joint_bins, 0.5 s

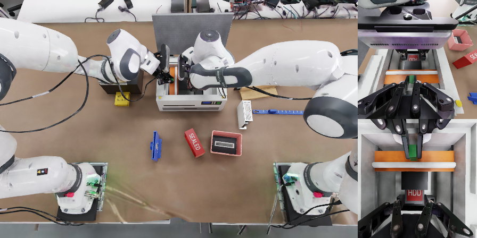R joints 52 35 -7 -99 12 140 -53, 469 -20 80, -1 13 -99, 100 -1 -1, 56. L joints 9 28 -47 -125 -23 162 79, 470 93 132, 0 -53 -85, -100 1 0, 14. Camera -14 35 938, 32 2 -95, 0 -100 -2

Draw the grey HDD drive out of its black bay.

125 122 129 118 129 132 124 49 128 128 128 128 128 128 128 0
